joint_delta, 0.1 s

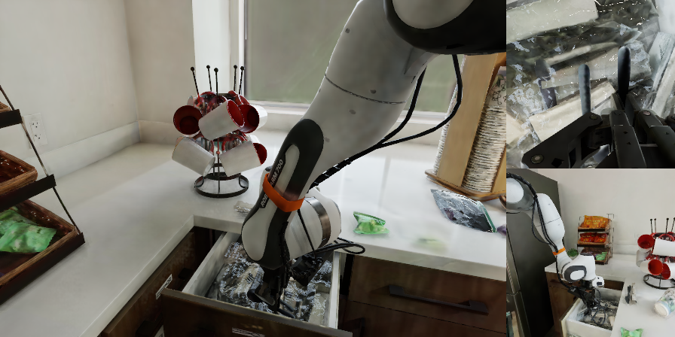R joints -2 20 -3 -142 4 163 -23, 471 -43 -95, 0 0 -100, -25 97 0, 9. Camera 83 363 467, 70 -61 -37, -65 -76 1

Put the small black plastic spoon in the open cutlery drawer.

R500501500500500500500494
